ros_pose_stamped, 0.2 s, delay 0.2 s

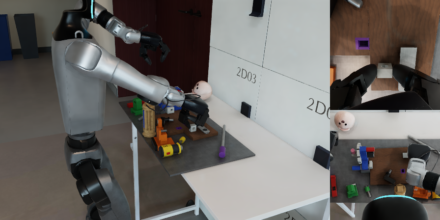R 352 -71 36, 0 12 -99, 100 7 1, 20, tips -15 71 126, -15 100 124, -50 44 59. L 321 214 200, 16 -4 -99, 95 -24 17, 36, tips 10 61 124, 12 105 130, 46 41 54. Camera -90 -920 514, 34 85 -40, 93 -37 1
right_pose: {position: {x: 0.3522, y: -0.0709, z: 0.0361}, orientation: {x: -0.681, y: -0.730, z: -0.044, w: 0.039}}
right_gripper: {position: 0.0198}
right_thumb: {thumb_x: -0.0146, thumb_y: 0.0713, thumb_z: 0.1261}
right_index: {index_x: -0.0149, index_y: 0.1004, index_z: 0.1239}
right_middle: {middle_x: -0.0502, middle_y: 0.0439, middle_z: 0.0585}
left_pose: {position: {x: 0.3207, y: 0.2145, z: 0.2000}, orientation: {x: 0.787, y: 0.611, z: 0.051, w: 0.068}}
left_gripper: {position: 0.0358}
left_thumb: {thumb_x: 0.0105, thumb_y: 0.0607, thumb_z: 0.1242}
left_index: {index_x: 0.0120, index_y: 0.1045, index_z: 0.1305}
left_middle: {middle_x: 0.0460, middle_y: 0.0405, middle_z: 0.0542}

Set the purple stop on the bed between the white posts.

right_pose: {position: {x: 0.3542, y: -0.0901, z: 0.0360}, orientation: {x: -0.694, y: -0.719, z: -0.035, w: 0.026}}
right_gripper: {position: 0.0000}
right_index: {index_x: -0.0149, index_y: 0.1002, index_z: 0.1238}
right_middle: {middle_x: -0.0502, middle_y: 0.0439, middle_z: 0.0584}
left_pose: {position: {x: 0.3208, y: 0.2145, z: 0.2002}, orientation: {x: 0.787, y: 0.611, z: 0.051, w: 0.068}}
left_gripper: {position: 0.0400}
left_thumb: {thumb_x: 0.0103, thumb_y: 0.0615, thumb_z: 0.1242}
left_index: {index_x: 0.0119, index_y: 0.1038, index_z: 0.1303}
